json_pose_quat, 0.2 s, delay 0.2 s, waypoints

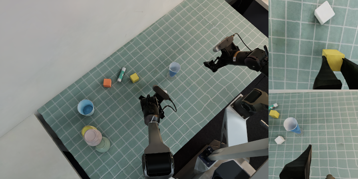R 254 -286 198, 55 1 -83, 0 -100 0, 100. L 275 55 59, 0 -20 -98, -99 -11 2, 28. Camera 150 282 1161, 22 -19 -96, -65 -76 0
{"right": {"position": [0.254, -0.286, 0.198], "rotation": [0.002, -0.957, -0.001, -0.290], "gripper": 0.100}, "left": {"position": [0.275, 0.055, 0.059], "rotation": [0.073, 0.743, -0.663, 0.066], "gripper": 0.028}}

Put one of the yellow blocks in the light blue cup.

{"right": {"rotation": [0.001, -0.957, -0.003, -0.291]}, "left": {"position": [0.319, 0.083, 0.098], "rotation": [0.059, 0.816, -0.569, 0.084], "gripper": 0.000}}
